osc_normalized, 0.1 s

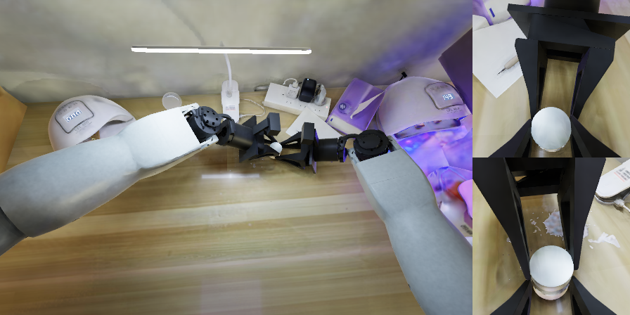R 548 -213 15, 18 88 -45, 98 -19 1, 33. L 551 -193 35, -1 -83 -56, -100 2 -1, 32. Camera 309 -84 559, 38 -1 -92, -3 -100 1

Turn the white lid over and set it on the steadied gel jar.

[0.000, 0.000, 0.000, 0.000, 0.000, 0.000, 0.37, -0.003, 0.001, -0.003, 0.000, 0.000, 0.000, 0.46]
